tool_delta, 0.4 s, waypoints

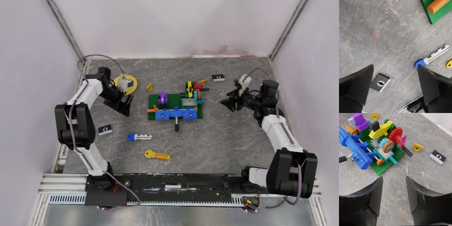R 227 780 501, -71 33 62, 66 -1 75, 46. L -265 879 502, 36 92 14, 78 -22 -58, 85. Camera 962, -3 88 48, 100 3 0

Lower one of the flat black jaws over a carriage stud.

R505501498501503502500 L456480486517491457501
